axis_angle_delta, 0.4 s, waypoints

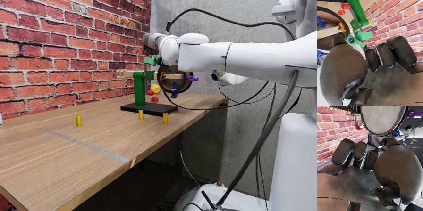R 369 -117 253, 41 86 -31, -57 -3 -82, 10, tips -59 -153 225, -58 -171 225, -30 -140 134, -6 -137 139, 10 -146 127. L 446 164 262, 55 -49 -68, 73 -11 67, 57, tips -67 138 220, -67 209 220, -28 153 120, -7 157 116, 12 161 110. Camera 28 820 242, 52 -83 -22, -85 -53 0

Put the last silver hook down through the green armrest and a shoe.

right position: 0.0 0.0 0.0; rotation: 0.83 -0.41 0.38 0.1; gripper: 0.0; thumb: 0.0 0.0 0.0; index: 0.0 0.0 0.0; middle: 0.0 0.0 0.0
left position: -8.9 -13.7 2.8; rotation: -0.88 -0.15 -0.46 27.3; gripper: 1.4; middle: 0.0 0.0 0.0; ring: 0.0 0.0 0.0
